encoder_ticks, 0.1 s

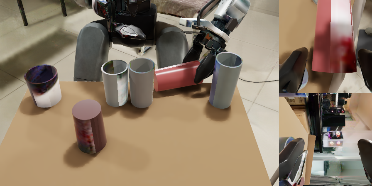R joints -36 -47 97 -20 -24 39 -46, 266 -17 101, 75 66 1, 0 -2 100, 71. L joints -14 51 -45 7 1 2 -30, 261 103 -41, 38 -57 -73, -92 -19 -34, 70. Camera 806 -57 374, -75 5 -66, 8 100 -1
1634,1518,3154,1816,1770,2492,1529,71,1891,2628,1531,2128,2061,2070,1708,70

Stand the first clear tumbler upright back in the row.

1634,1518,3154,1816,1770,2492,1529,72,1891,2628,1531,2128,2061,2070,1709,31
